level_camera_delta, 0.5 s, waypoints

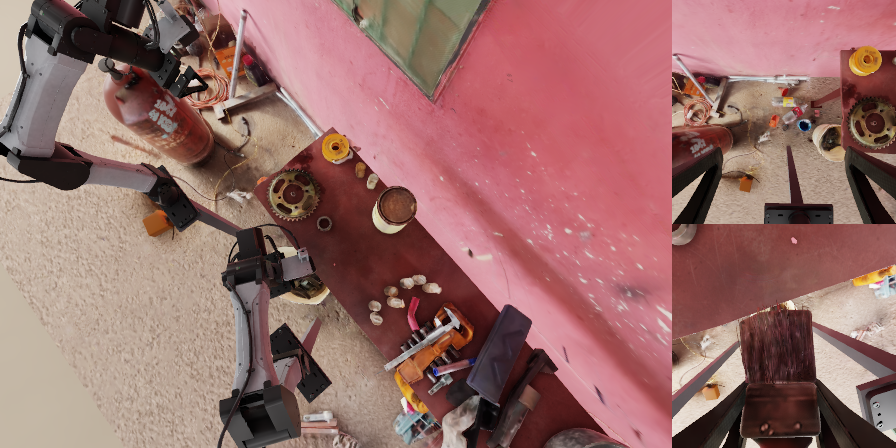R -135 858 23, 20 98 4, 37 -4 -93, 47. L -330 635 468, 36 88 32, 66 0 -75, 98. Camera 946, 0 98 18, 100 0 0

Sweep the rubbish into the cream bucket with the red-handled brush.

R559501513499510499457 L500500500500500500500
